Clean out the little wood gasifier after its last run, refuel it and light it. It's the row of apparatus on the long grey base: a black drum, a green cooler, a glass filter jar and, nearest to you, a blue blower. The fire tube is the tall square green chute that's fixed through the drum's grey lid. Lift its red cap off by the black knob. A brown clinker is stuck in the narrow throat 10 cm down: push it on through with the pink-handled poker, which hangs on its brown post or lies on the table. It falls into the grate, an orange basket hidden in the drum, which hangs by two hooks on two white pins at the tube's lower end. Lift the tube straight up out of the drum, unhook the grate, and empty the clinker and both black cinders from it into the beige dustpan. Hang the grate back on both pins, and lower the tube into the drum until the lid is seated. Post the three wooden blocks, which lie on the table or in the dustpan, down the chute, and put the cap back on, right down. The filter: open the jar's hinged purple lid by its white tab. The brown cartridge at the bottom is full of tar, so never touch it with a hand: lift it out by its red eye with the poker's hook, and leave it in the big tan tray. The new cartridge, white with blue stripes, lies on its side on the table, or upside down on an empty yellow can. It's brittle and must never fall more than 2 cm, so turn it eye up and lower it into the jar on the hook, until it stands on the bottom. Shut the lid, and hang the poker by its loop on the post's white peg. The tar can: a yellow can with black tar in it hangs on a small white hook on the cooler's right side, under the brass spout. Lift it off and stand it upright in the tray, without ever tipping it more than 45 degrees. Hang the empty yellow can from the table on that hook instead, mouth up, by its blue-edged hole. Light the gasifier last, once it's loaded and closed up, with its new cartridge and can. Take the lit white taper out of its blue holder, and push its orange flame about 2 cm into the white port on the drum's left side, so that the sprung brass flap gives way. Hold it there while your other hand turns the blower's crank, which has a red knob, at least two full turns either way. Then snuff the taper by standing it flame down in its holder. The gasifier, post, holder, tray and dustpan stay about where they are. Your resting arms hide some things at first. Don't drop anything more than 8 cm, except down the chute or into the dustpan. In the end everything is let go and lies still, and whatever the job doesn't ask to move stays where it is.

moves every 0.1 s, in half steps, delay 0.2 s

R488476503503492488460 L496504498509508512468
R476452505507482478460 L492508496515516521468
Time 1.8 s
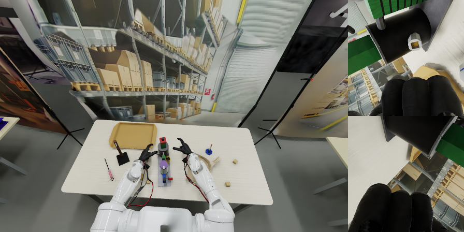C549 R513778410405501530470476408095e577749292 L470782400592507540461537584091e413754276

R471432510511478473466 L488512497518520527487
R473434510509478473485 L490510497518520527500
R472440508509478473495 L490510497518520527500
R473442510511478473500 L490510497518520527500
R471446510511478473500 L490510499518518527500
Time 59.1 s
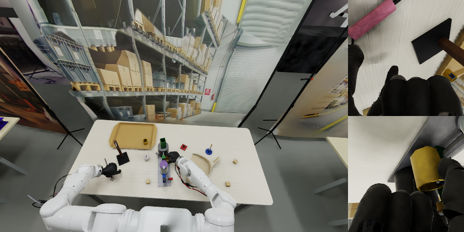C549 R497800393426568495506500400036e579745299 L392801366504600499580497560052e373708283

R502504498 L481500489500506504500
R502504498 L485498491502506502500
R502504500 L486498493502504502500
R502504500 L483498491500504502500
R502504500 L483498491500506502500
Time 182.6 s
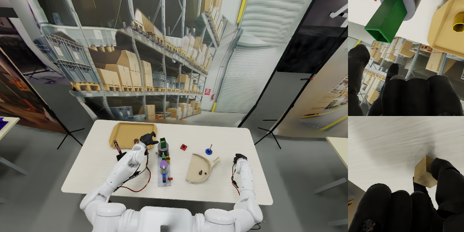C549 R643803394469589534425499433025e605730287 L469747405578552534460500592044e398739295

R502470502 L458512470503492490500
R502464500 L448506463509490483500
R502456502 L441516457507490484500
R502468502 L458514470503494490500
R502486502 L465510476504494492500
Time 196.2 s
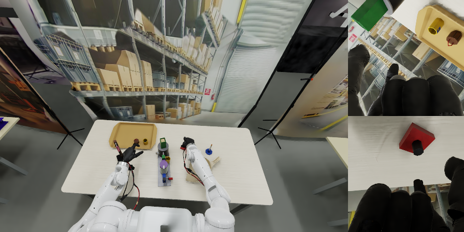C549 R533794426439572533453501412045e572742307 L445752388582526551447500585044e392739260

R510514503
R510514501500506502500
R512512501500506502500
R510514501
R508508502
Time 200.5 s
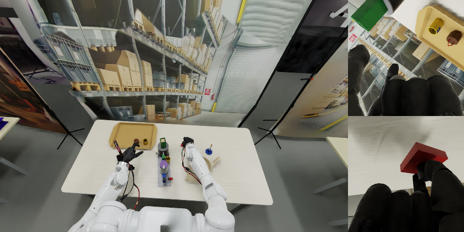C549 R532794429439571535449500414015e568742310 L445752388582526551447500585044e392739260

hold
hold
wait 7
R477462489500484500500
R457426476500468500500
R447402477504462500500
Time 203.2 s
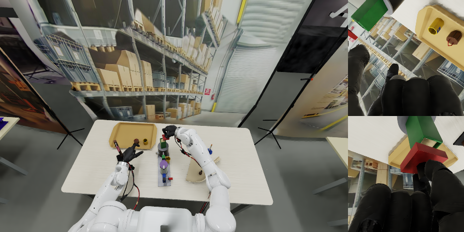C549 R491745415431570483523499403015e571726323 L445752388582526551447500585044e392739260

R482516497500496500500
R486516497
R486516497
R486514495
R486516495500496500500
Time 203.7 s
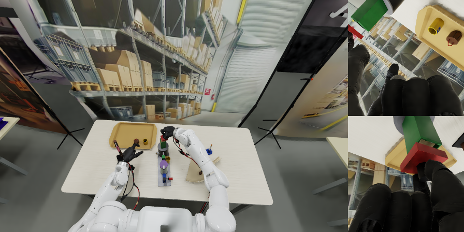C549 R488748415431571482525500403015e569726324 L445752388582526551447500585044e392739260

R490512499
R494510498
R496504498
R496504498
R496504498
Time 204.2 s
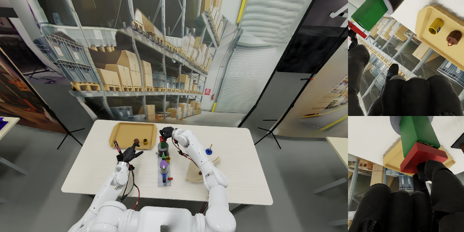C549 R486750414432571481526500403015e567727324 L445752388582526551447500585044e392739260

R496504498
R498504498
R498502498
R498502498
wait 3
R498504498500500498500
R496504498500502496500
R496506498
R496506498
R500510500
R500514500
R500518498
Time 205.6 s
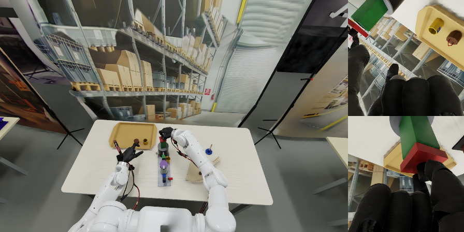C549 R485751414433572482525499403015e567727324 L445752388582526551447500585044e392739260

R500518498
R500516498
R500510500
R500506500
hold
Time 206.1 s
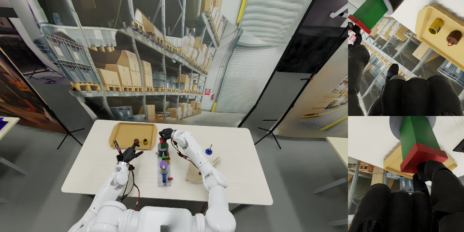C549 R486754414433572482525499403014e567728323 L445752388582526551447500585044e392739260

hold
hold
R500502500498500500525
R500500500498500500525
R500498500500500500512
hold
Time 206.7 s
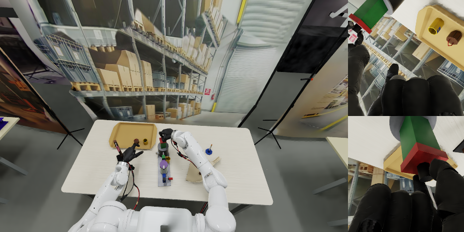C549 R486755414433572481525498403033e567728323 L445752388582526551447500585044e392739260

hold
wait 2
R512472503
R524448507
R549448511502508504500
R567466510504518506500
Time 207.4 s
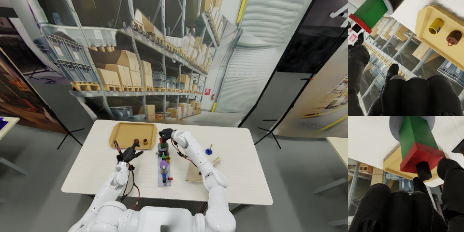C549 R487750414433572481526498403034e569728323 L445752388582526551447500585044e392739260

R554488503502514502500
R552506497502516504500
R562512496502522508500
R570522496502524506500
R568520496502524506500
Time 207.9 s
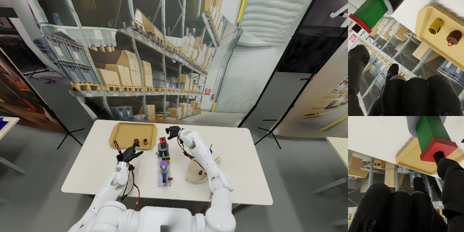C549 R500746415428569492513502401034e576729319 L445752388582526551447500585044e392739260

R570520494504524508500
R570520496504524506500
R568522494502524506500
R568518494502524508500
R568520494502524506500
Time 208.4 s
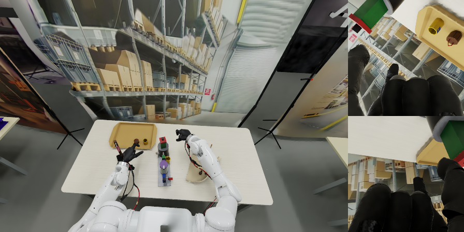C549 R517750415425565511491506401034e585735308 L445752388582526551447500585044e392739260

R568520494502524506500
R570520494502526508500
R568520496502524508500
R566520494502524508500
R572520494502526508500
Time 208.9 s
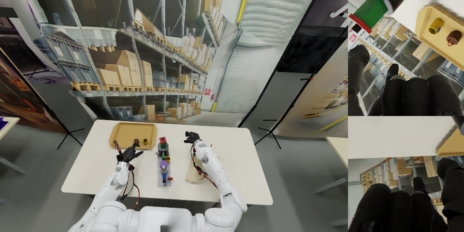C549 R534754414425559530469508405034e591738297 L445752388582526551447500585044e392739260

R568520494502524506500
R568520494502522506500
R570520494502524508500
R568520496502524508500
R566520494502524508500
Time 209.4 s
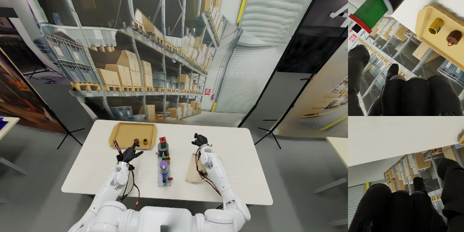C549 R550758414430553547449509414034e593741288 L445752388582526551447500585044e392739260

R570520496502526508500
R566522496502524506500
R566524496502524508500
R570524494502526508500
R566524494502526508500
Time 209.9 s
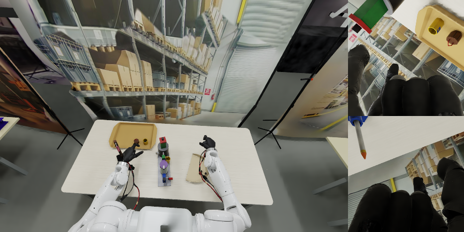C549 R569762413439546565430509429034e592744282 L445752388582526551447500585045e392739260

R560532497502526508500
R562542496503528510500
R550540495502522508500
R542548496502522508500
R538558498502526508500
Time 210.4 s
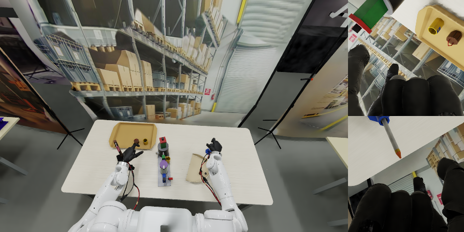C549 R583768413452541577417506445034e588747279 L445752388582526551447500585045e392739260

R532562496501524510500
R520554497500518508500
R512544499500514506500
R506538500500512504500
R506528502502510504500
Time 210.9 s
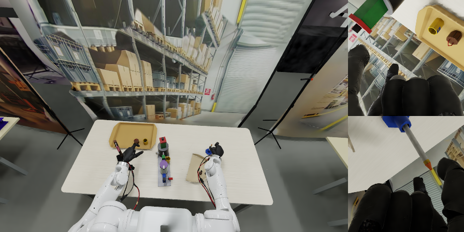C549 R591780412465536586408503461034e580752279 L445752388582526551447500585045e392739260

R504524502500506504500
R504520500500506502500
R504516500
R502516500500504502500
R504516502500506502500
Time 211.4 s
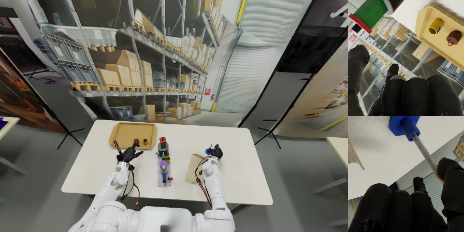C549 R592786412470535589405501468034e576753280 L445752388582526551447500585045e392739260

R504514502500506502500
R502510500
R502504500
hold
hold
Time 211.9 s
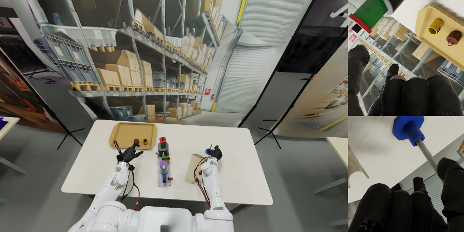C549 R592789412473535590404501471035e573754282 L445752388582526551447500585045e392739260

R497510512502500500491
R493518520504500500491
R491516517
R491514515
R493512516
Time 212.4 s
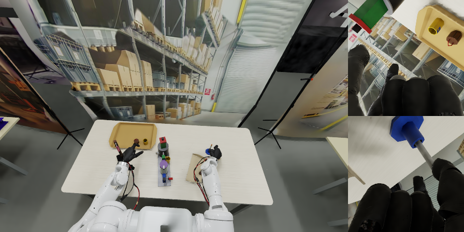C549 R591791415473533590404501471027e572753284 L445752388582526551447500585045e392739260

R493512514
R495506510
R495506510
R495508510
R493510512
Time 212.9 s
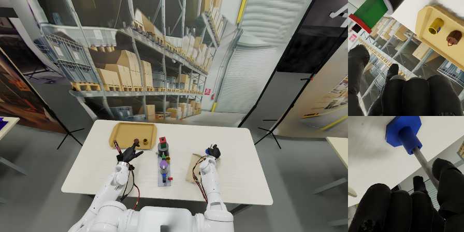C549 R591793418473533590404501471027e570753288 L445752388582526551447500585045e392739260

R495510510
R496506506
R498502502
hold
hold
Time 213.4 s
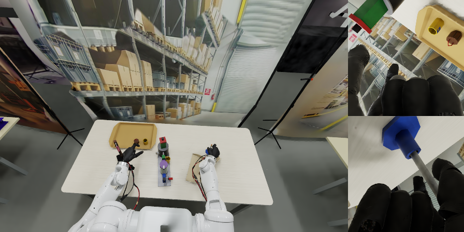C549 R590795420473533590404501471027e569752290 L445752388582526551447500585045e392739260

hold
hold
hold
R498500500500500500479
R498500500500500500479
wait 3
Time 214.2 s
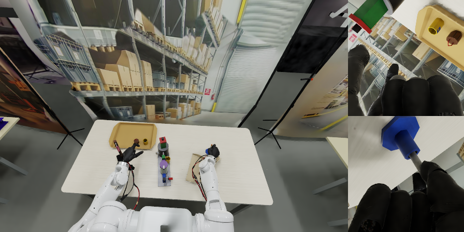C549 R590795420473533590404501471006e569752290 L445752388582526551447500585045e392739260

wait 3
R500490500
R500480500
R500452500
R502432498
R502422500
R502426500
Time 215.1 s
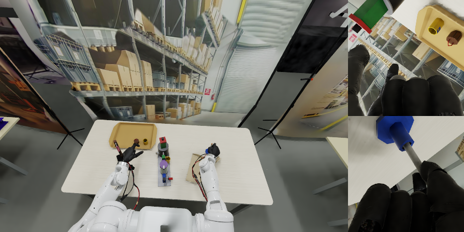C549 R589789420473534590404501471006e570752289 L445752388582526551447500585045e392739260

R502458500
R502484500
hold
hold
hold
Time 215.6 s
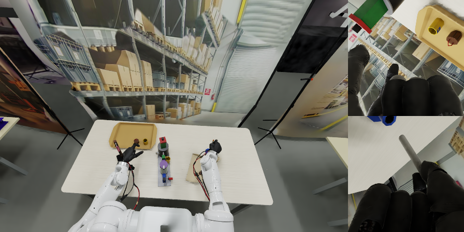C549 R589777420473533590404501471006e574752287 L445752388582526551447500585045e393739260

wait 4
R476486493500494508500 L516494499506500492480
R449472487501486516500 L534488498513502483480
R443464483501484518500 L540490498515502479492
R445464483501486516500 L538490500515502481500
R443462483501486518500 L540488500517502481500
R445464483501484518500 L540488500517502481500
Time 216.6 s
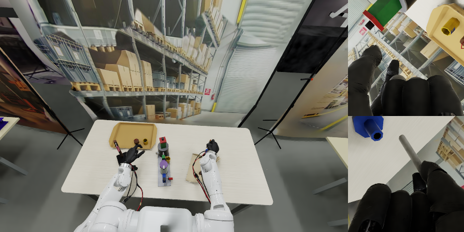C549 R580773417461530587408491462006e575753284 L451749388585512552448498585025e397743259

R447464483501484518500 L542490498515502481500
R445464485501486518500 L542490498515502479500
R445464485501486516500 L540490500515502481500
R445464485501486518500 L540490500515502481500
R443464483501484518500 L542486500517504481500
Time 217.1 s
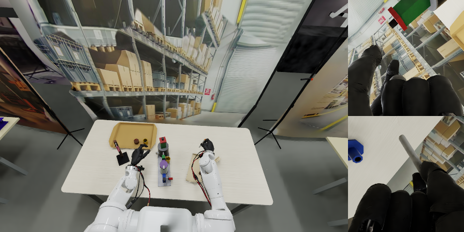C549 R564764413445522581417477450006e576753280 L462745387586489550449494586025e406749260

R445466485501486518500 L542488500515504481500
R445466485501486518500 L540490500515502481500
R441464485501484520500 L542488500517502481500
R445464485501486518500 L542490500515502481500
R445464485501486518500 L540490500515502481500
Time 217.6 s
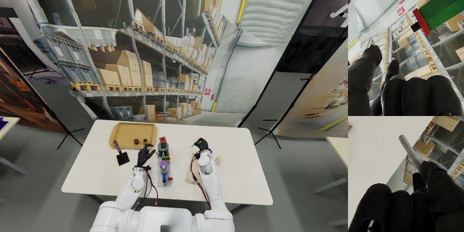C549 R549756409431512572430464439006e575754279 L472742387583467545450490586025e416754263

R441464485501484520500 L542488500517502479500
R443464487501484518500 L542488502515502481500
R443462487503486518500 L526494503507502490500
R441460487503486520500 L508500502
R439464485501484518500
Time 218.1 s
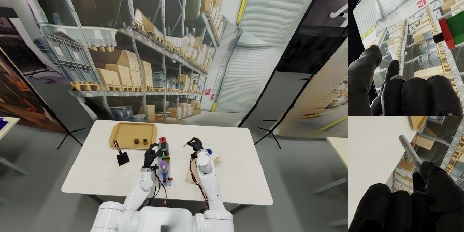C549 R533747405420499560447453429006e572755279 L482739387577448538449487585025e426758268

R439462485501484518500
R437460486501484520500
R441464487501484518500
R441464487501484518500
R439462485501484520500
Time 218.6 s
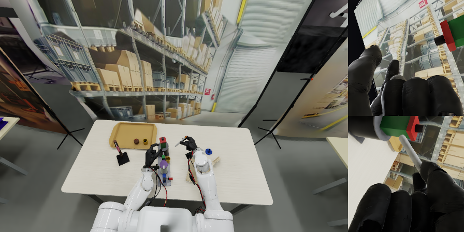C549 R519739401414486550464447423006e568755281 L482739387576448538449487585025e427758269

R443464487501486518500
R463476492503492510500
R472480494502494508500
R470480494501492510500
R470480494501492510500
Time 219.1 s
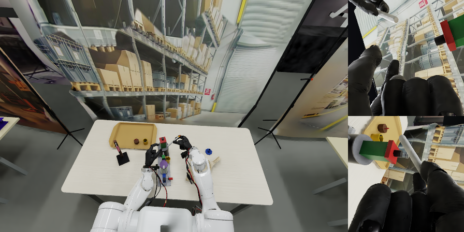C549 R507732398412474540480443420006e563756283 L482739387576448538449487585025e427758269

R476484497500494508500
R482488497500494506500
R484490497500496504500
R486490499500498504500
R486490499500496506500
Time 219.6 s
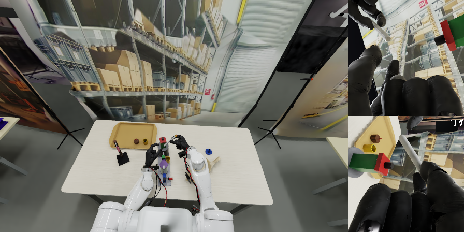C549 R501729396412469535488442419006e560756284 L482739387576448538449487585025e427758269

R486490499500496506500
R488492499
R492494500
R498496502
hold
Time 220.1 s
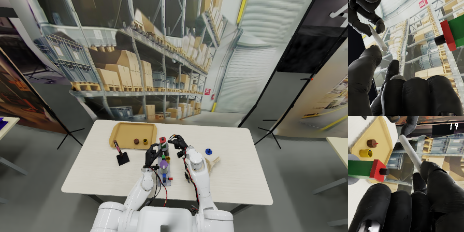C549 R498727395412466533492442419006e559756285 L482739387576448538449487585025e427758269

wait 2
L514490507
L527482514500502500500
L533478514
L529482512
L527484511
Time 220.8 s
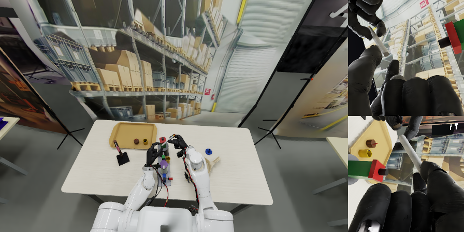C549 R498727396412466533492442419006e559756285 L485736389577447537449487585025e429758271

L527484509
L516490505
L508496502
hold
hold
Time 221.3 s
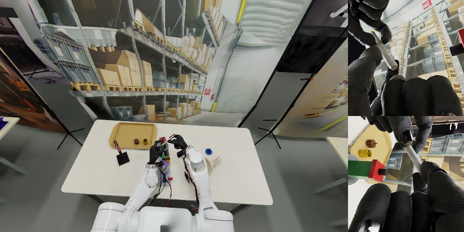C549 R498727396412466533492442419006e559756285 L489733391577447537450487585025e431759274

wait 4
L500500500500500500479
L500500500500500500479
hold
hold
hold
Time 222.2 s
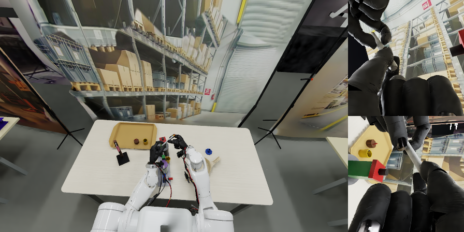C549 R498727396412466533492442419006e559756285 L490733391577448537450487585005e432759274

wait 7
R500500500500500500534
R500500500500500500534
R500500500500500500517
hold
hold
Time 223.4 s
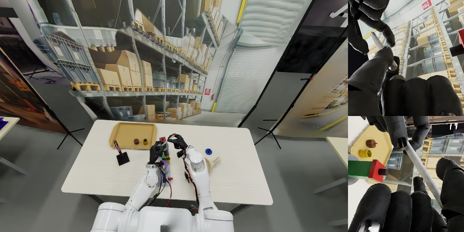C549 R498727396412466533492442419033e559756285 L490733391577448537450487585005e432759274

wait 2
R526502495
R554506491
R557532479506496492500
R542554470511492483500
R521544477505494488500
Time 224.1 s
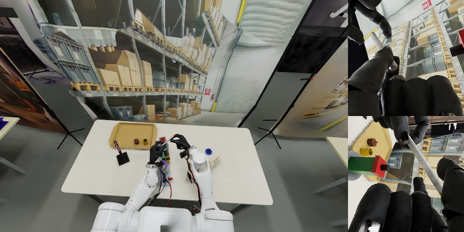C549 R505728394411466531493444417034e563756282 L490733391577448537450487585005e431759273

R511548477505494486500 L483518489491500511500
R502558468511492479500 L467534478483498521500
R500560468507492480500 L461532478485496519500
R498560468507490482500 L463530476487496517500
R500564464513488479500 L458536474483496521500
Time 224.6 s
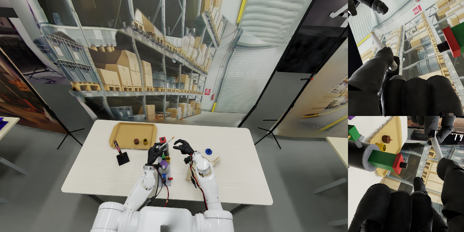C549 R509739388406476524490452413034e571755275 L486737388581458541450488586005e426758269

R500562468509490481500 L463534478485496519500
R502562468507490482500 L465530480485498519500
R502564464511490477500 L461536478483498521500
R502560468507492482500 L463530482487496519500
R498560466507490482500 L465530486485496519500
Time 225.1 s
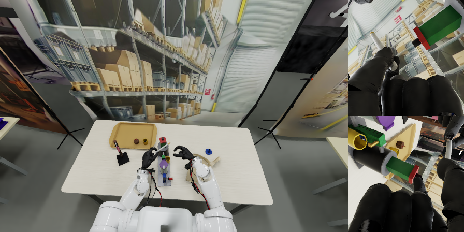C549 R509752381401491513491464407034e578754269 L478746383585478547450491586005e416754260

R500566466513490477500 L461536488483496523500
R500560468509490481500 L463528490487496519500
R500560466507490484500 L466530494485498519500
R502564464511490479500 L462536498483498521500
R502558466507492482500 L466528500487496517500
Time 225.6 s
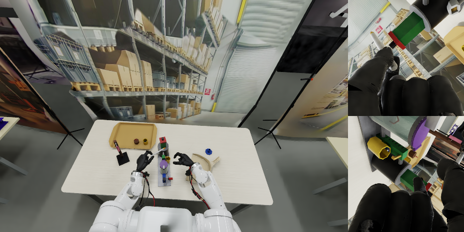C549 R510765374400507505493476403034e583751264 L469755380586500551449494586005e408749255

R502558466507490482500 L466528504487496519500
R500564464511488479500 L462534508483496523500
R500560466507492482500 L466528508487496519500
R500558464509492481500 L469526512487498519500
R502564462513488479500 L463532518483498523500
